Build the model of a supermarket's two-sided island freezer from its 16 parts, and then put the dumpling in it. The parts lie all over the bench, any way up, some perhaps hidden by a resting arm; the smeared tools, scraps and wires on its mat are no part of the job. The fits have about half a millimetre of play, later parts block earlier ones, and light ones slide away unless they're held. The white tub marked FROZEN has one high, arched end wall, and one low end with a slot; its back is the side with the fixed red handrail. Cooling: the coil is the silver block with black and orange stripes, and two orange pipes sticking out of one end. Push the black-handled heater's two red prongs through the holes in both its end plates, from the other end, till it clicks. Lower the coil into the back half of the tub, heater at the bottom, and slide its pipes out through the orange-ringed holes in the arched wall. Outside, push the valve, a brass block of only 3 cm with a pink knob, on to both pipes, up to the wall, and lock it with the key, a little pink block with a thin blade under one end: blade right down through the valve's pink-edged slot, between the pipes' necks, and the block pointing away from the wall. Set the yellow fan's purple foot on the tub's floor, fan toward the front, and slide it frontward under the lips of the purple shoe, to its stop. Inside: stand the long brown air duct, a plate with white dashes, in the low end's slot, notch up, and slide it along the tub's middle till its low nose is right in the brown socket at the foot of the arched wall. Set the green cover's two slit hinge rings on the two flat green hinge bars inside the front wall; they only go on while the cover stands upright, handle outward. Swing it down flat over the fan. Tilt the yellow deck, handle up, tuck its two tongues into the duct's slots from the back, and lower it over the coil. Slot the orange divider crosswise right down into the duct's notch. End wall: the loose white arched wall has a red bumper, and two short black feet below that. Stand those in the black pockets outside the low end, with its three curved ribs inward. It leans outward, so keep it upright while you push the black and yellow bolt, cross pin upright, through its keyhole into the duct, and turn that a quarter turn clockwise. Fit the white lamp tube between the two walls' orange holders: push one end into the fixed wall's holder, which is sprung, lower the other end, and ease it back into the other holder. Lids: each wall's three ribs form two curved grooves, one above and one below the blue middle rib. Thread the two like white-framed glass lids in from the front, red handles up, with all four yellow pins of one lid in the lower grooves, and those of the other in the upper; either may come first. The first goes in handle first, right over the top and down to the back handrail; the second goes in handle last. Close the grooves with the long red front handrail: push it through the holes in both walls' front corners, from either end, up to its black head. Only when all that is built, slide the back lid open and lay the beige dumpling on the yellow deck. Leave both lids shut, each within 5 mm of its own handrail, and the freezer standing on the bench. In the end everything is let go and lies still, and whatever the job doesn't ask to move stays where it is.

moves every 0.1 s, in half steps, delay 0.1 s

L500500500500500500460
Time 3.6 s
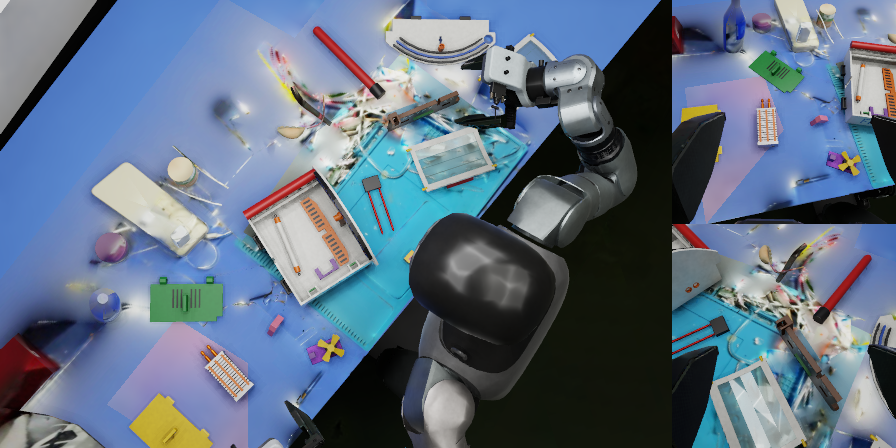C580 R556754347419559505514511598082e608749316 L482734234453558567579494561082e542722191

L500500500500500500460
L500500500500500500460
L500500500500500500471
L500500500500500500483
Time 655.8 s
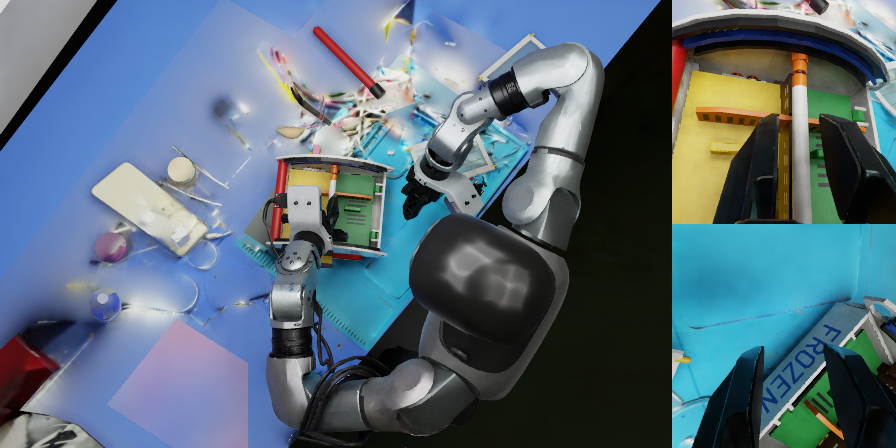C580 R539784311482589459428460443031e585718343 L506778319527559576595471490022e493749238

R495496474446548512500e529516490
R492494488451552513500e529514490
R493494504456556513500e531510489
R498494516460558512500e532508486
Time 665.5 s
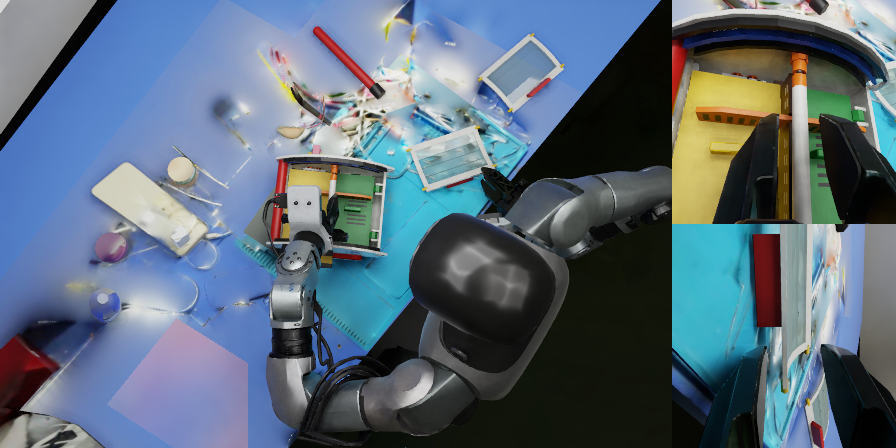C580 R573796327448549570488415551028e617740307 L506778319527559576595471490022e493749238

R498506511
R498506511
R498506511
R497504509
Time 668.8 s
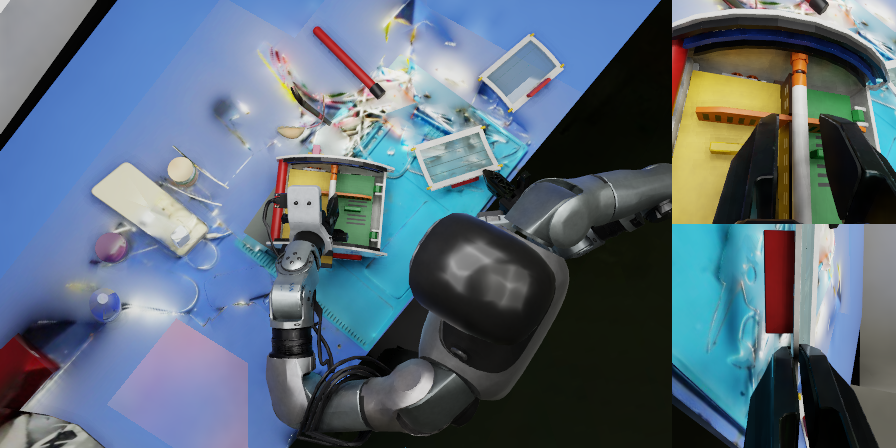C580 R573793328449550570489415552003e618738308 L506778319527559576595471490022e493749238

R500496500
R500496500
hold
R500496500
hold
R497486507502498503498 L497492492501500497500
R496476512503498505498 L493486486501502494500
R494470516503500508498 L492480481503504493500
R492468517504502509498 L492480481502504492500
R492470517504502509498 L492478481503504491500
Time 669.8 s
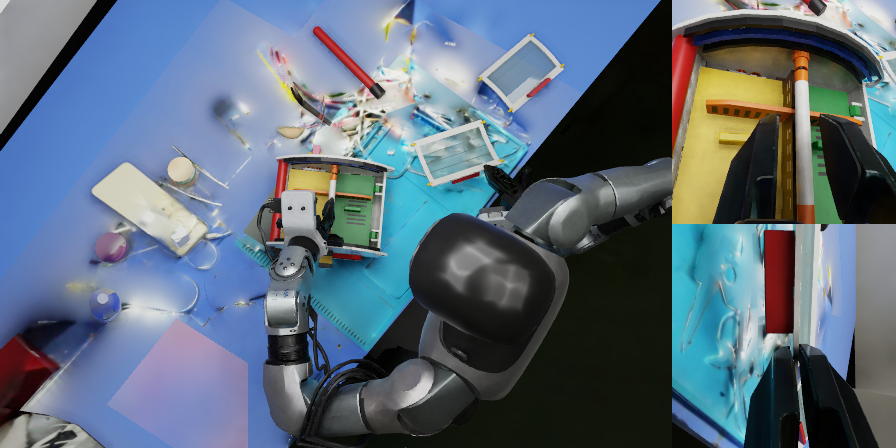C580 R573790329448548570489414550003e619735309 L504776317528558576594469489022e493748236

R493470519503502508498 L494478480503504491500
R493470519503504508498 L492478481503504491500
R493478514502504506498 L496484486503504493500
R493482512503502508498 L493484486503504493500
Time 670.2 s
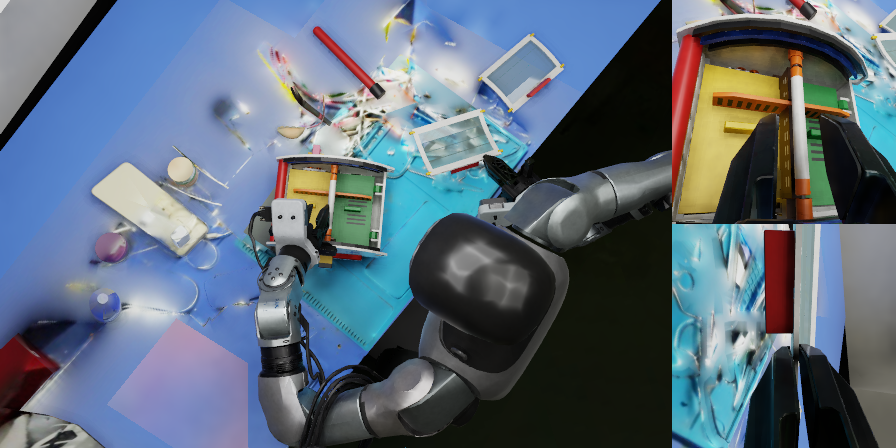C580 R571784332446543572494413548003e619732311 L503772313533555577592464486022e492745232

R492482510506500508498 L487480484502502492500
R492478510506500513498 L483476482502502492500
R489476509506502513498 L483474482502502492500
R489476509507502514498 L483474482502502492500
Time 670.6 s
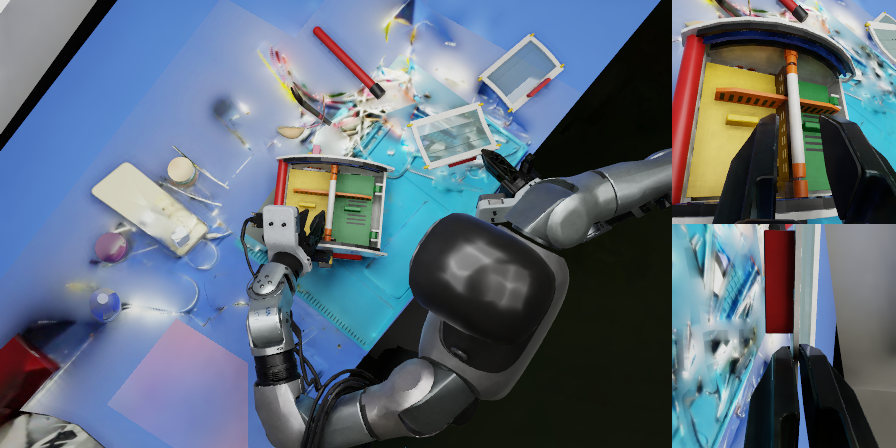C580 R570781334444538573499411546003e619731311 L501769310537553576590460484022e491743230

R488476511507502514498 L483474482502502492500
R491480508508500512498 L486478486503502493500
R491482508507500510498 L483478485503502493500
R490482507508500512498 L483476485503502493500
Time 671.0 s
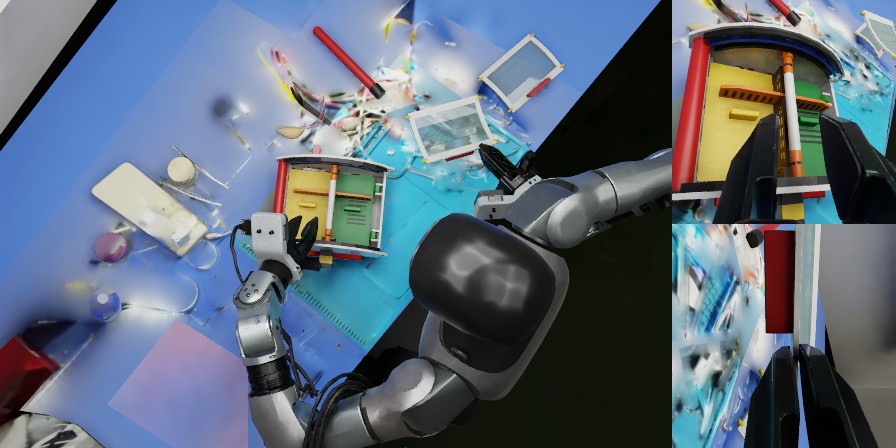C580 R568778335442532575505410543003e619731311 L498765306540551576588456482022e491741228

R490480507507500514498e504502488 L479474483503502493500
R488480508507500514498e504502488 L479476483503502493500
R487480506509498513498 L478476481503502493500
R487482506509498513498 L478476481501502494500
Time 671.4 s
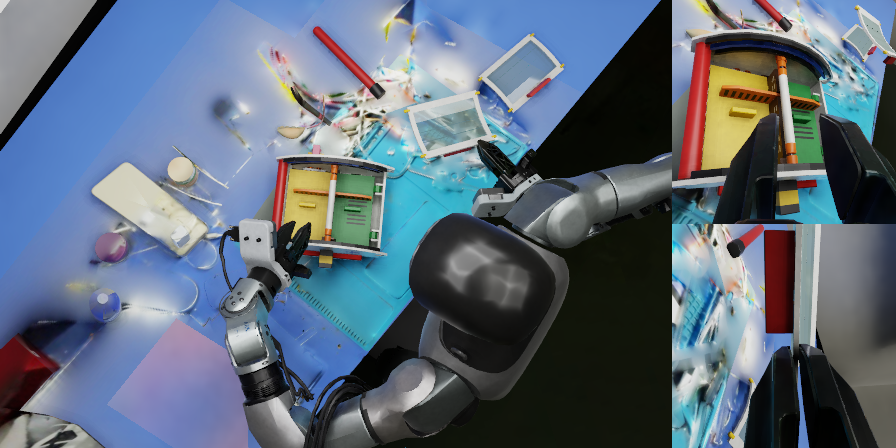C580 R567776336440525576512409540003e620731310 L496761303544547576586453480022e490738227

R489484505508500512498 L481480486501502494500
R489484505506500513498 L481480486501502494500
R489484505507500514498 L479480483501502494500
R489482505507498514498 L477478479500500493500
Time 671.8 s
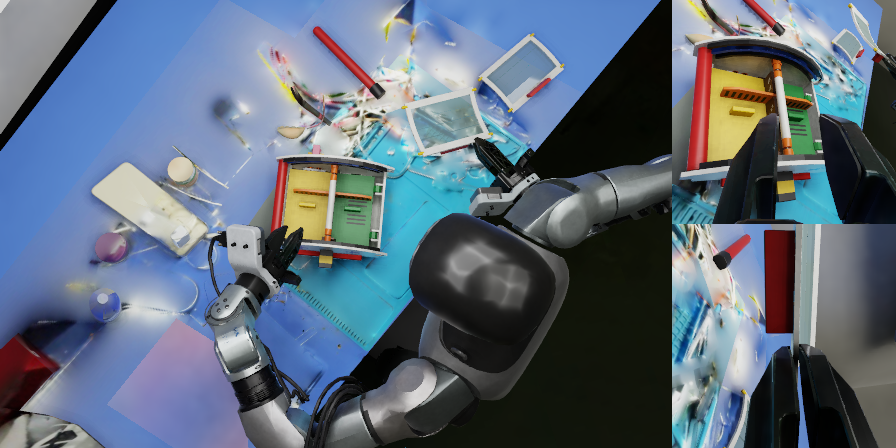C580 R565774336438519576517409537003e619732310 L493757301548544576583450477022e490736226

R489482505509498513498 L478478478500500493500
R488482503509498513498 L481478479502502492500
R486482504510500515498 L479478480502502492500
R489484502507500514498 L482484483500500493500
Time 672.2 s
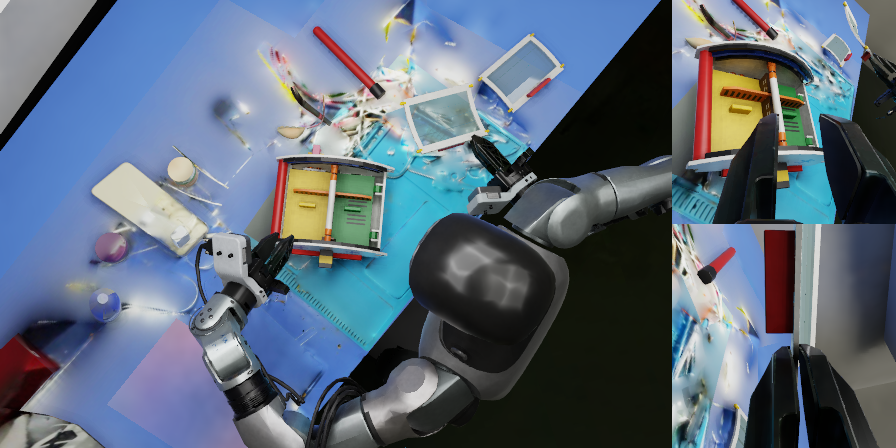C580 R563772337436511576524409533003e619733310 L490753297551541576581446475022e490733225

R484482501508498519498 L488492489
R478476500511496524498 L494498494
R474474501513494527498 L496498498
R474474498512492526498 L496498498
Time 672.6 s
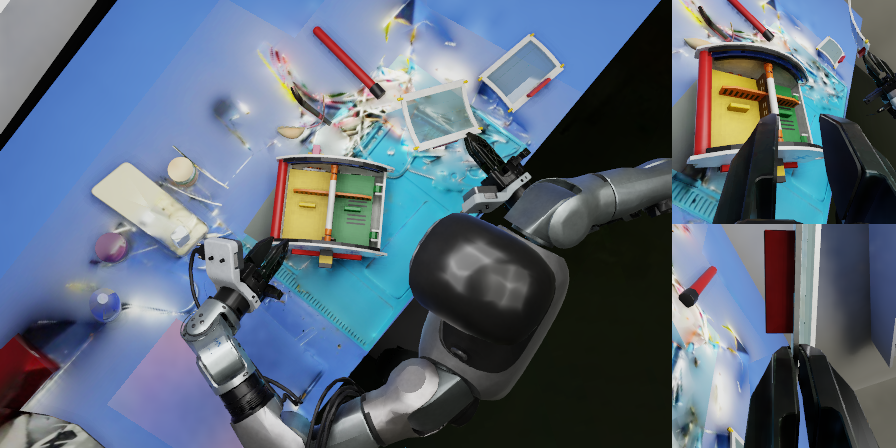C580 R560769337435500576534411529003e618736309 L488751296552540576579445475022e490732225

R473476496511492527498e495522489 L494498499
R473474496511492527498e494524487 L494498499
R480480499508494519498 L494498499
R478482496508490516498 L496500498
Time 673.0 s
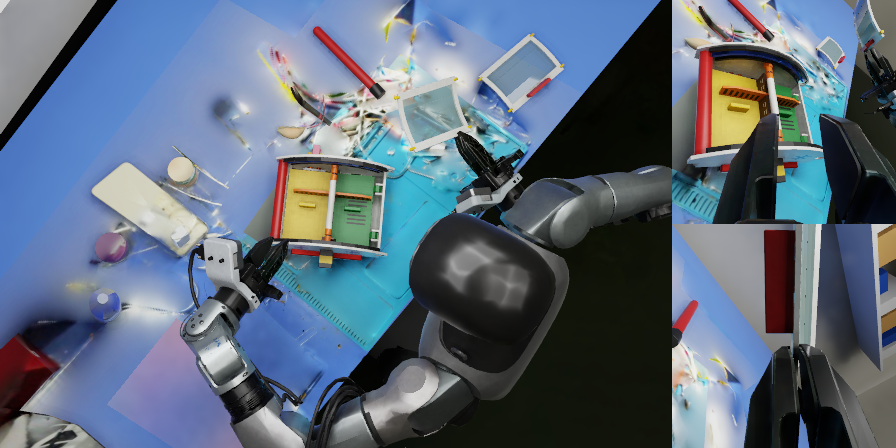C580 R555765336433486573546415526003e617740308 L488751296552540576579444475022e490732225

R475484495507488517498 L496500498
R470480491507484522498
R478482493507488517498
R477484491506486516498
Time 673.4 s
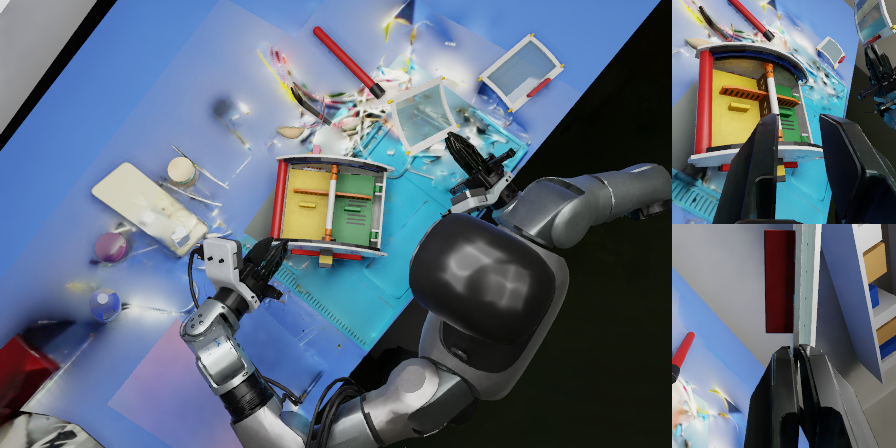C580 R551763335429477567552419527003e615743310 L488751296552540576579444475022e490732225

R473484489507484514498e493512500
R468484488506480516498e492514503
R472486490506482513498
R472486490507480510498
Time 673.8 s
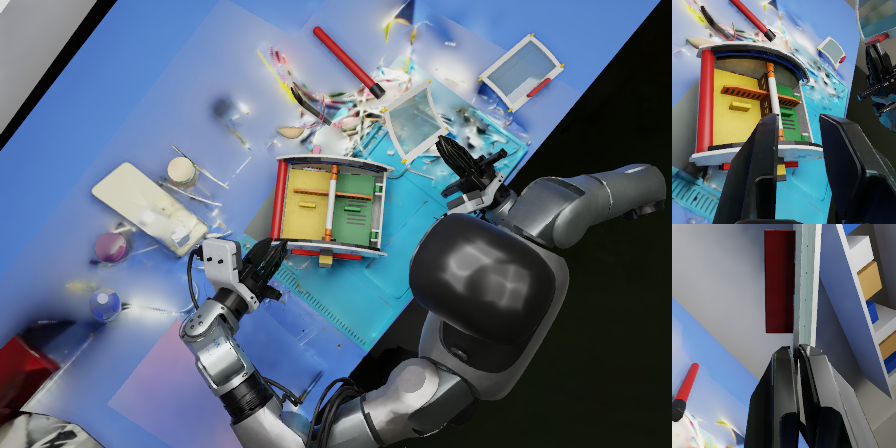C580 R547761334426470561556422529003e614745310 L488751296552540576579444475022e490732225

R471486488506478508498
R468486485504476507498
R471490486504478507498
R473490484503478505498
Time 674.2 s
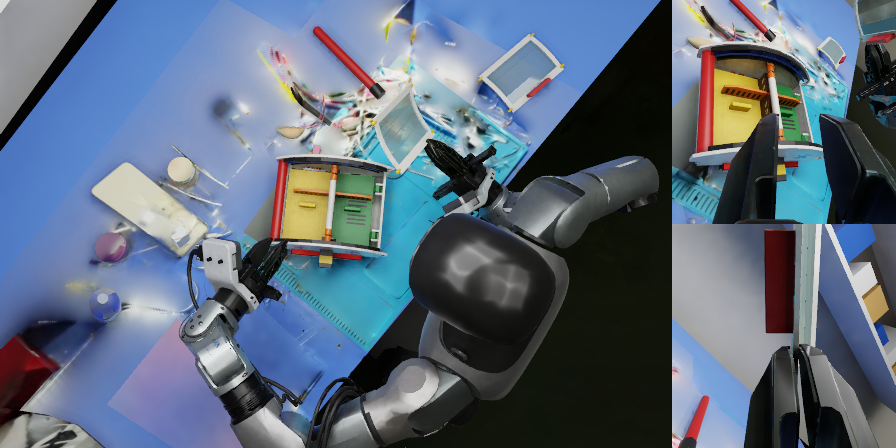C580 R541759331420464549555424535003e612746314 L488751296552540576579444475022e490732225

R472492483505478504498
R469492482504476502498
R472492483504478502498
R472492483504478502498
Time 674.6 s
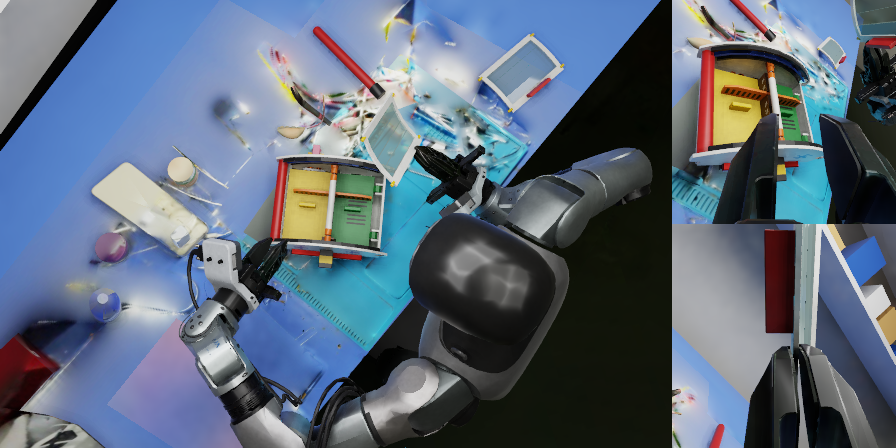C580 R537758329416462539552424540003e610746317 L488751296552540576579444475022e490732225

R472494480504480502498
R470494479504478499498
R471496478504478499498
R478494486503484501498
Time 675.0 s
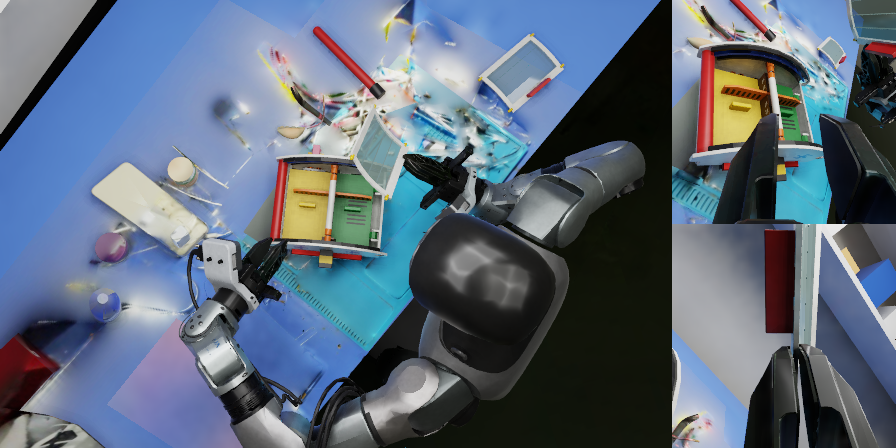C580 R532758325411462525546424546003e608747320 L488751296552540576579444475022e490732225

R479496487503486501499
R477496484504486499498
R474496479506484501498
R473498477506484501498
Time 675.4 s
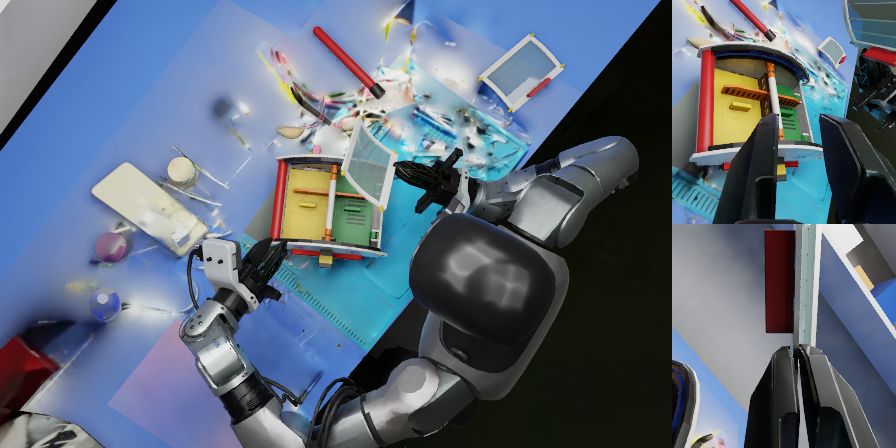C580 R528758322409462516541423548003e606748321 L488751296552540576579444475022e490732225

R473498477503484501498
R476496482503486501498
R478496481501490502498
R477498479501492502499
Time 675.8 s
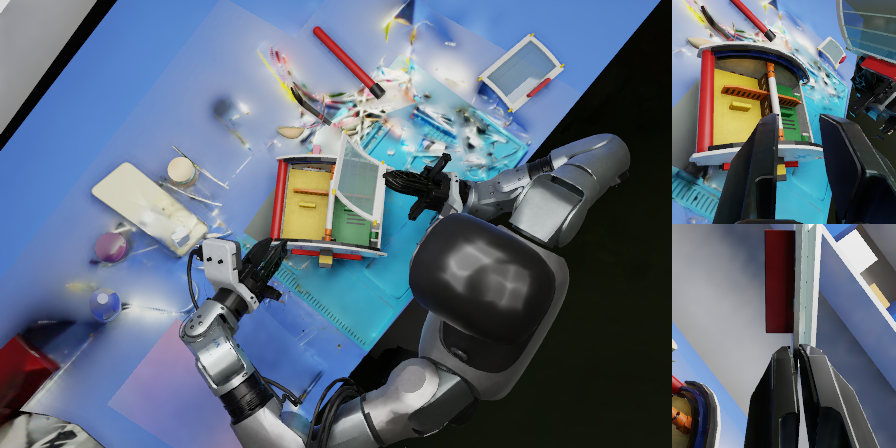C580 R525758318407463508536421550003e604749323 L488751296552540576579444475022e490732225

R477500477503494501499
R476500478504494502498
R476500478504494502499
R474500476504492502499
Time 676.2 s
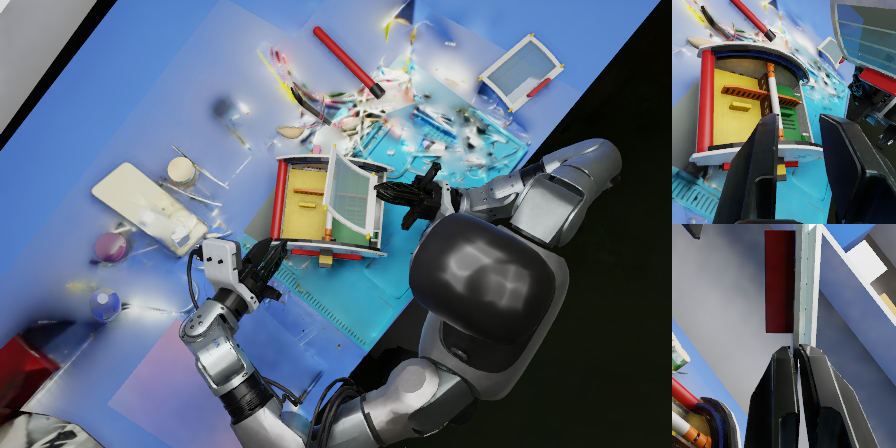C580 R521759313407463503533421552003e601752322 L488751296552540576579444475022e490732225

R476500475503492501498
R481498482503494501499
R487496492 L498498494514498507500
R493494500 L497494488531496513500
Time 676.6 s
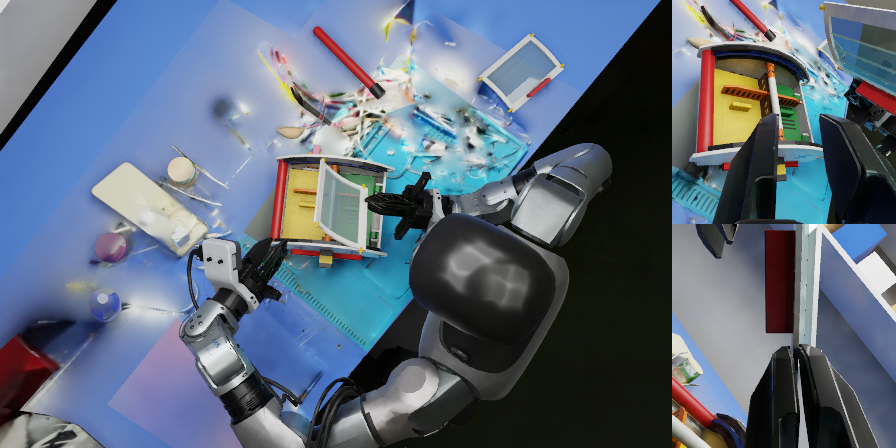C580 R518760309407464499530420552003e599755321 L488751296552540576579444475022e490732225

R494492502 L505490489544496519500
R494492502 L512484497550498522500
R494492502 L522486500549498523500
R495492503 L523486502548496521500
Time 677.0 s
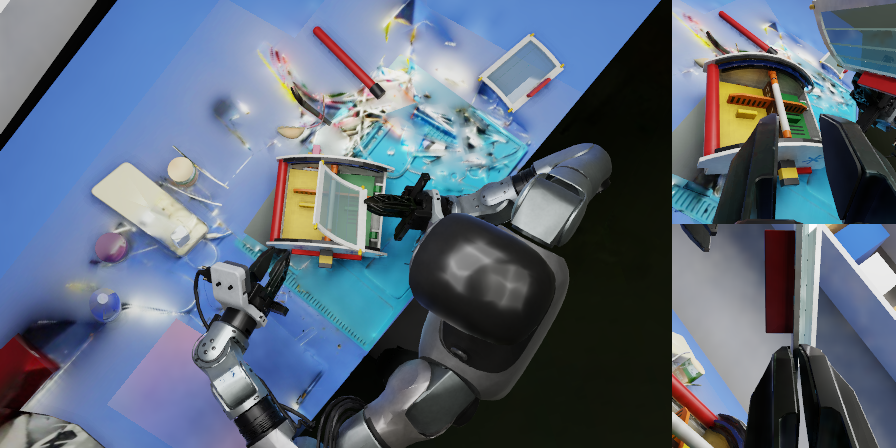C580 R518760309407464499530420552003e599755321 L489754292546528584584456468022e495736217

R495492503 L518486502535496517500
R495492503 L518490505533496517500
R495492503 L525496505532498515500
R495490503 L528502503533498514500
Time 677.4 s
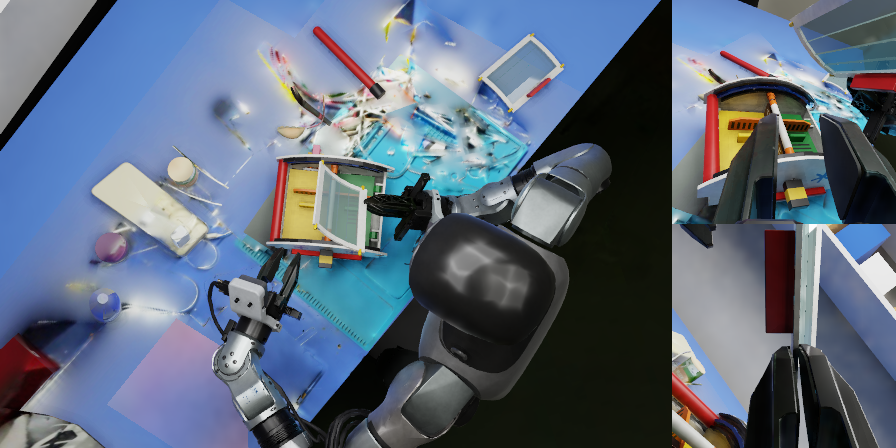C580 R518761309406465499529420552003e599755321 L493754291543514589588471463022e499741212

R494490502 L528502503532496515500
R495490503 L529504504531496513500
R495490503 L532504505529496514500
R495490503 L524502503522498512500
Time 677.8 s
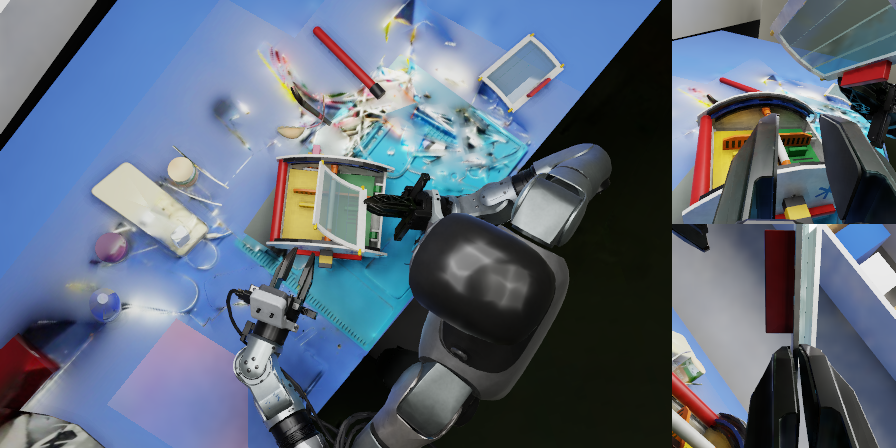C580 R518761309406465499529420552003e599755321 L498756291540501591590484460022e504747211

R495490503 L526504502521498510500
R495490503 L529508504523498509500
R497492502 L532510505526496509500
R497492502 L526508502520498508500
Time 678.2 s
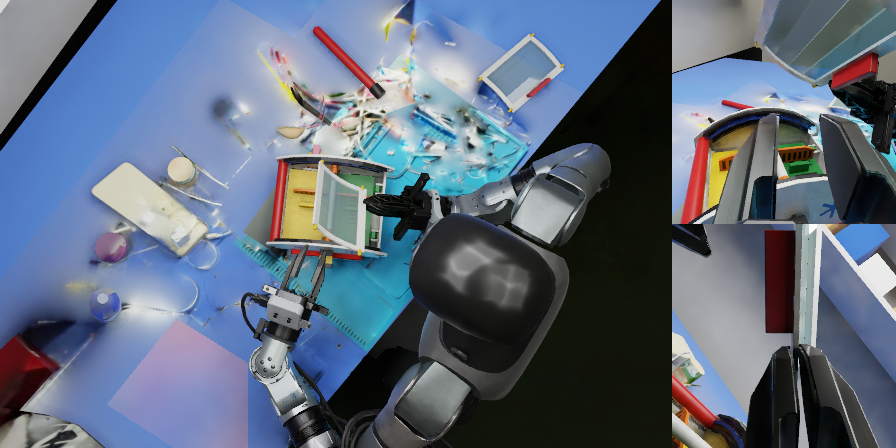C580 R518761309407464498530420552003e598755321 L502756292539492592591493460022e507752211

R497492502 L526508502519498507500
R497492502 L526508502519498507500
R497492502 L528508503521498506500
R497494502 L526506502519498507500
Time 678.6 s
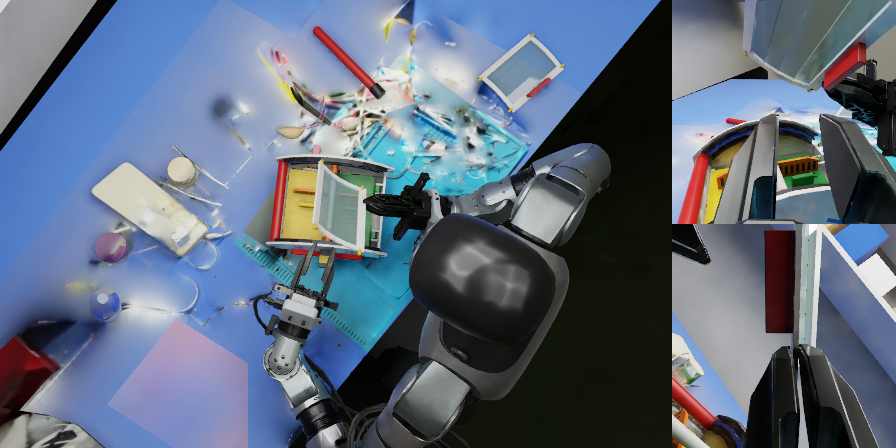C580 R518760309407464498530420552003e598755321 L505758293538483591592502462022e511757213

R498496501 L526506502516500506500
L526506502515500504500
L523506502515500504500
L521504503515500504500
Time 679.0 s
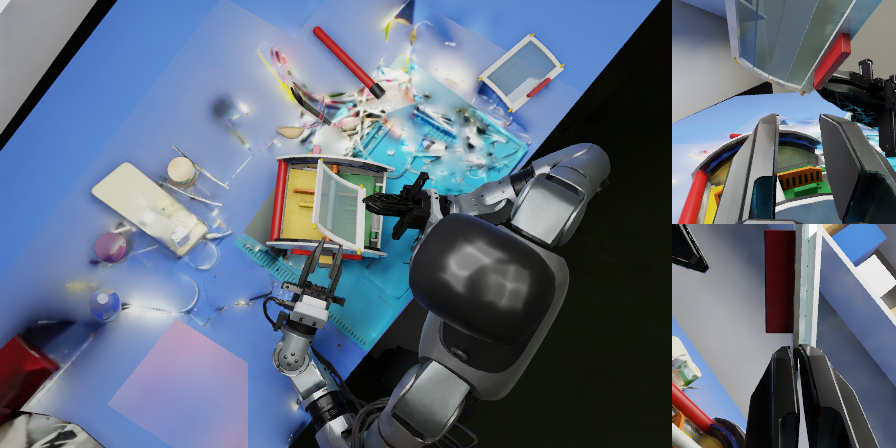C580 R517760309407463498531420552003e598755321 L508759294537475589593511464022e514762216

L520502501512500504500
L520502501512500504500
L520500501512500504500
L518502502511500502500
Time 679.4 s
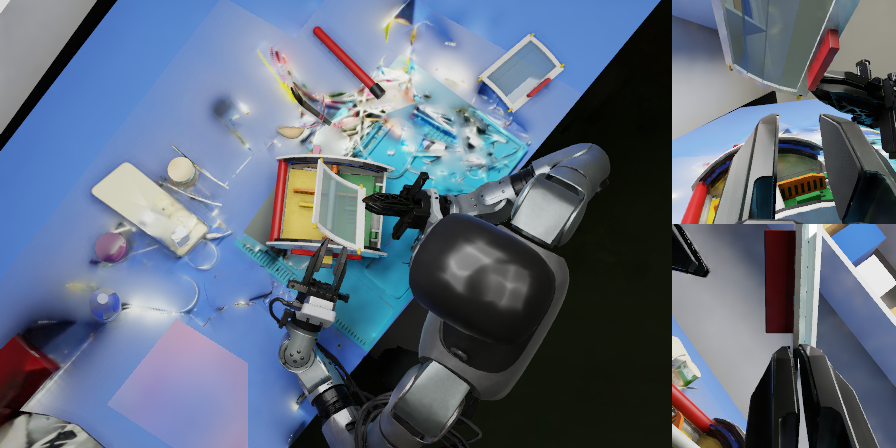C580 R517760309407463498531420552003e598755321 L510759295537470588593517466022e516764219

L518500502510502501500
L518500502510502501500
L517498503511502502500
L517498503512500504500
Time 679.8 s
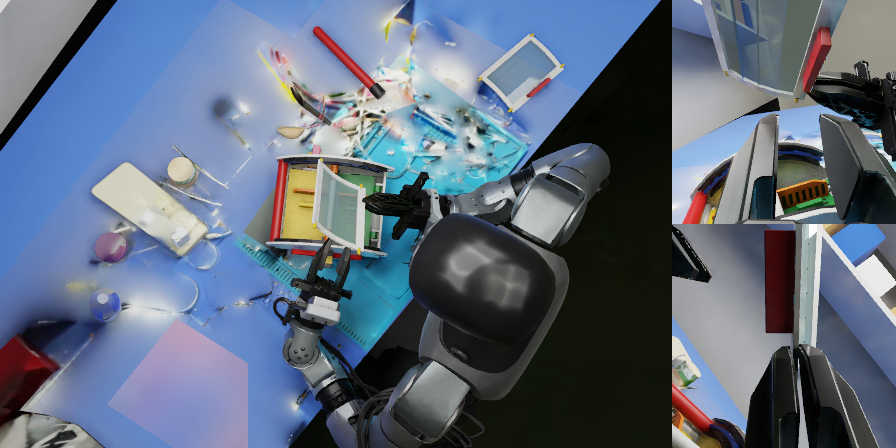C580 R517760309407463498531420552003e598755321 L511759295537466586593520468022e517766221

L518498505514500503500
L518498505514500503500
L518496505514500503500
L518496502513502506500
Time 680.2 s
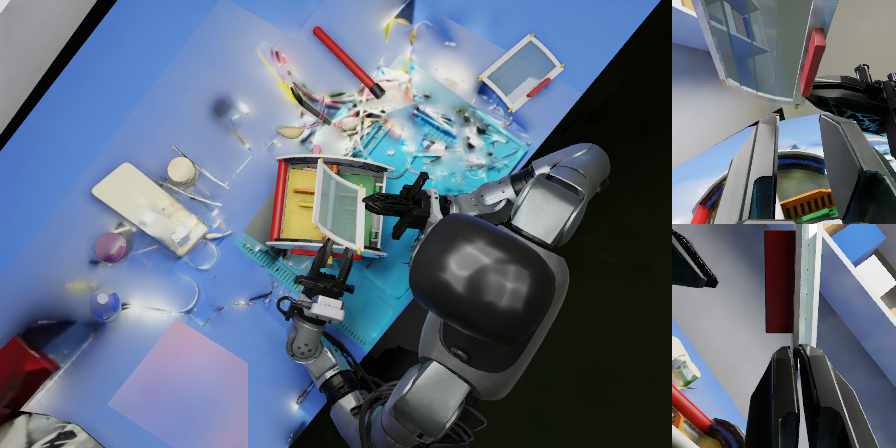C580 R517760309407463498531420552003e598755321 L512759296537462584592524470022e518767224

L517498503512502504500
L513498501508502502500
L512500499
L512498497
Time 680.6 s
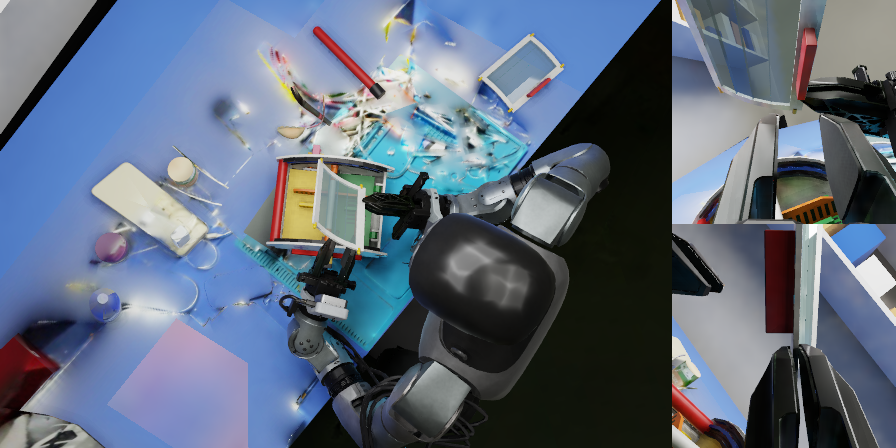C580 R517760309407463498531420552003e598755321 L514759297539458582591528471022e519769227

L511498498
L512496499
L512496499
L512496499
L512496499
L511496498
L509498499
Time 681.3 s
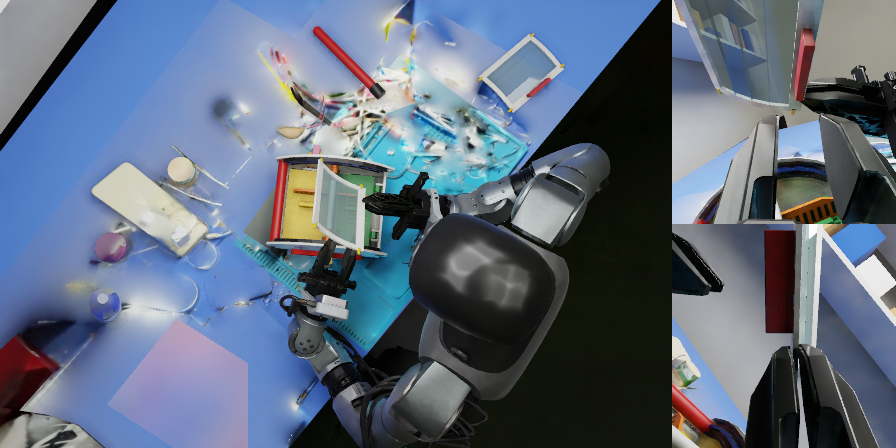C580 R517760309407463498531420552003e598755321 L514759297539458582591529471022e519769227

L506500498
L504500499
L504500499
L504500499
L504500499
L504500499
L504500499
L504500499
L504500499
hold
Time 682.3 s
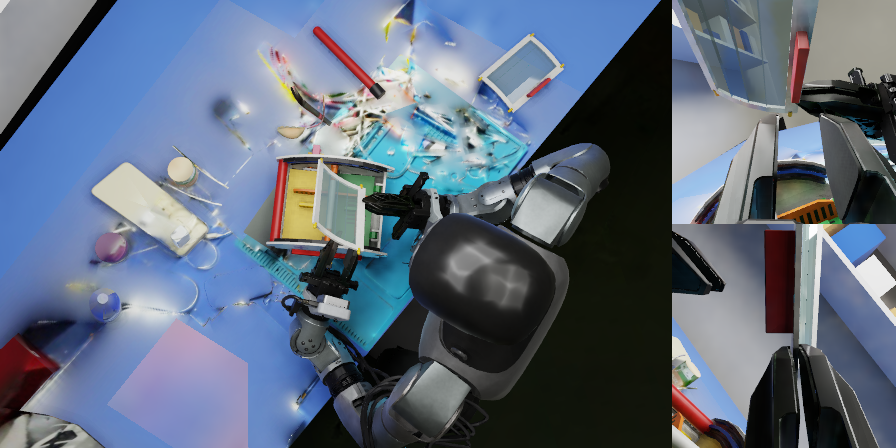C580 R517760309407463498531420552003e598755321 L515759297539458582591529471022e519769227

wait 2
L506492506
L509482511498500501500
L512482518
L511490519
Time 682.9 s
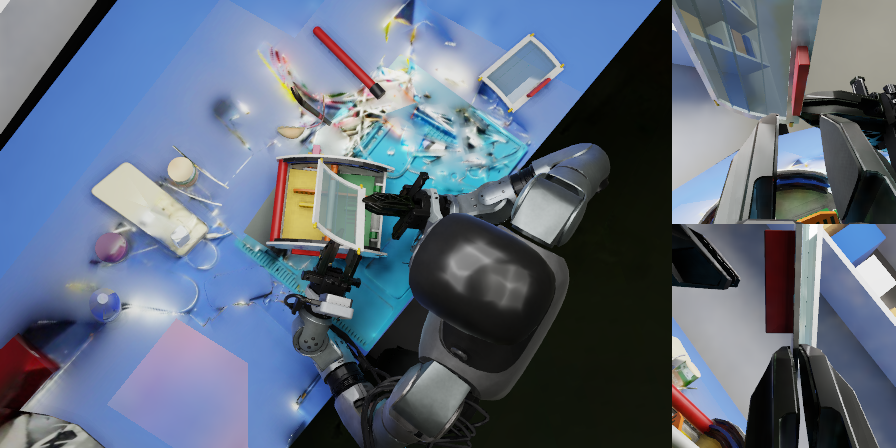C580 R517760309407463498531420552003e598755321 L516757298539456581591529472022e520769227

L508494519
L506496513
L506496513
L504496514
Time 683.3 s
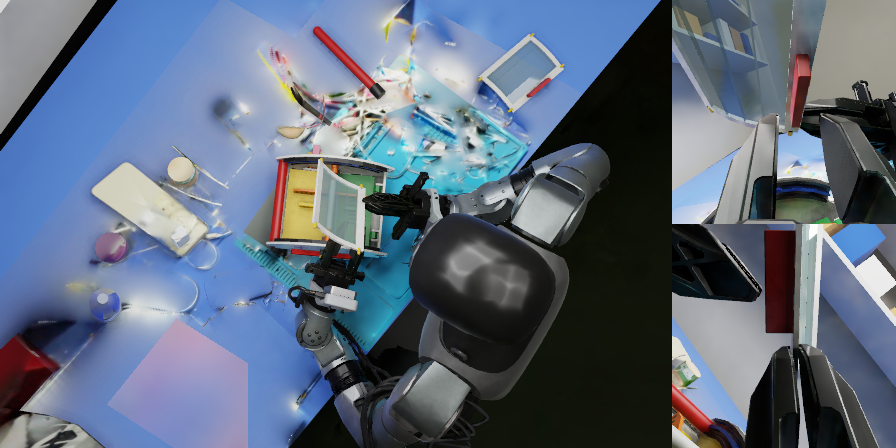C580 R517760309407463498531420552003e598755321 L517755300539457582591529471022e519769227

L506494516
L506494516
L505498511
L503500508
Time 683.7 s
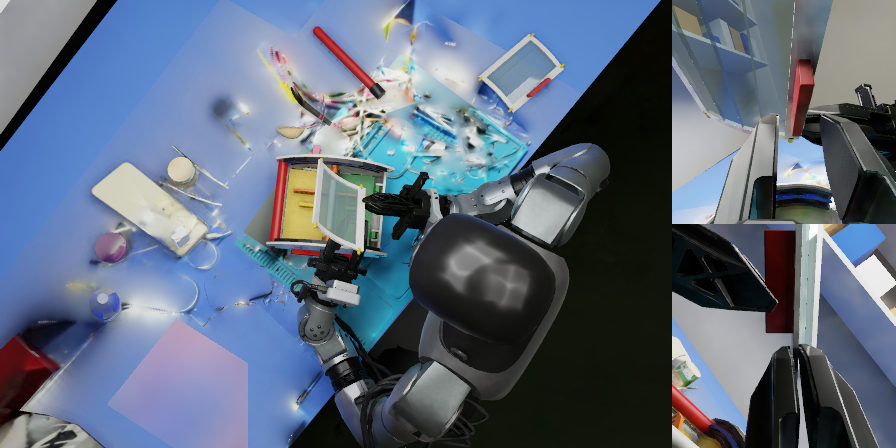C580 R517760309407463498531420552003e598755321 L518754302539457582591529471022e519769228

L501500504
L498500504
L499500503
hold
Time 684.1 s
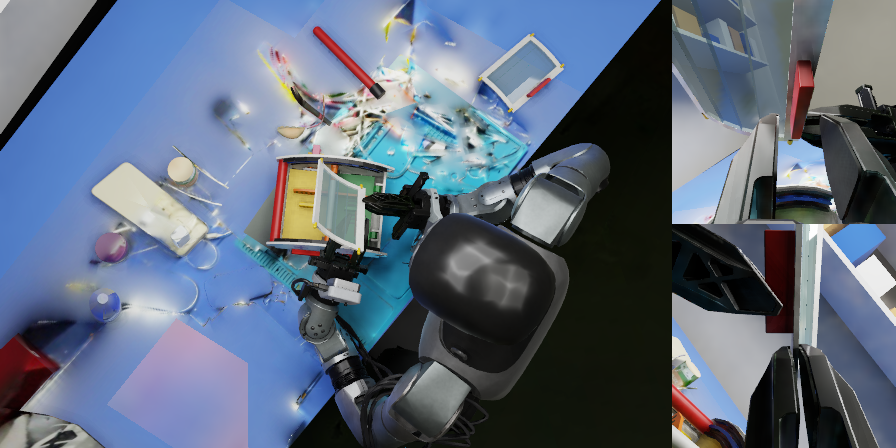C580 R517760309407463498531420552003e598755321 L518754303539457582591529471022e519769228

hold
hold
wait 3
L498500501500500500477
L498500501500500500477
